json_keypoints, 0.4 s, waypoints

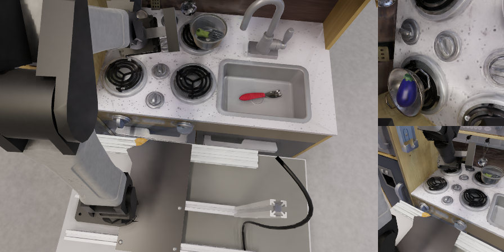R 419 63 161, 57 4 -82, -80 -20 -57, 28. Camera -4 -143 703, 35 3 -94, 10 -100 0
{"arm": {"points": [350.7, 58.5, 259.0, 438.7, 67.9, 174.5, 400.0, 58.2, 147.0]}}

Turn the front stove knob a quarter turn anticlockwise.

{"arm": {"points": [315.3, 11.7, 270.6, 377.1, 42.2, 169.3, 343.0, 11.1, 151.3]}}
